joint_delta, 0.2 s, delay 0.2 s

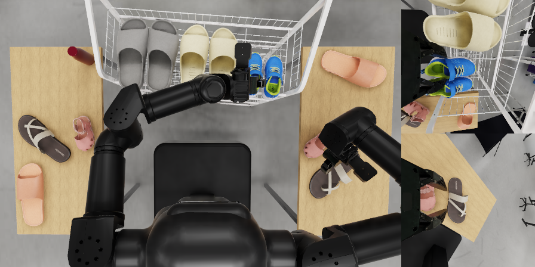R joints -79 -77 116 -111 84 -89 25, 122 -501 44, -41 -36 -84, -65 76 -1, 59. L joints -62 4 -89 -73 139 16 59, 433 -173 50, 18 -30 -94, -5 -95 30, 60. Camera 301 7 1109, -6 1 -100, 1 -100 -1

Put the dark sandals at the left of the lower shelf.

R469482541483559499445499 L500497500503500499500515
